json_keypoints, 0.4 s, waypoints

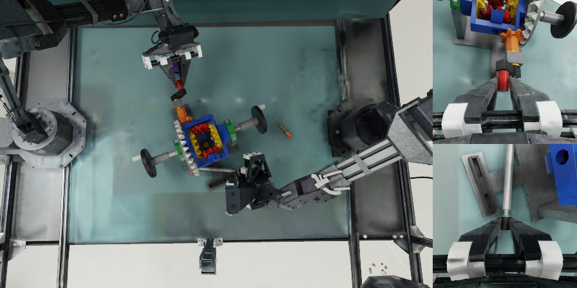R -121 -91 37, 34 42 -84, 92 5 40, 13. L 124 80 112, -78 -15 -61, -36 90 25, 13. Camera -161 -10 797, 16 -2 -99, -2 -100 2
{"right": {"points": [-161.1, -141.7, 137.6, -135.7, -92.0, 30.1, -105.3, -90.2, 43.2]}, "left": {"points": [217.7, 97.4, 184.8, 117.8, 94.9, 116.4, 129.8, 64.9, 108.1]}}

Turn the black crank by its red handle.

{"right": {"points": [-164.9, -139.5, 139.0, -135.2, -88.0, 34.2, -116.8, -86.6, 42.0]}, "left": {"points": [217.6, 97.6, 184.7, 118.6, 92.7, 115.6, 128.9, 67.2, 108.6]}}
